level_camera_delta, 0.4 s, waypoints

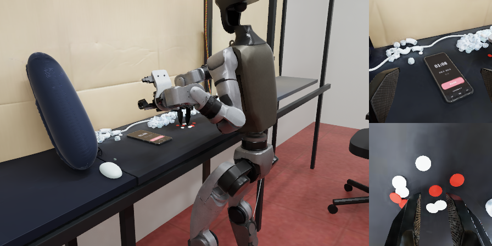R -3 389 1299, 1 100 -1, -88 2 48, 23. L -102 233 1010, -46 29 84, 87 -2 49, 82. Camera 404, 0 29 96, 100 1 0

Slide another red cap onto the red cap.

R498505501501499501501 L500500500
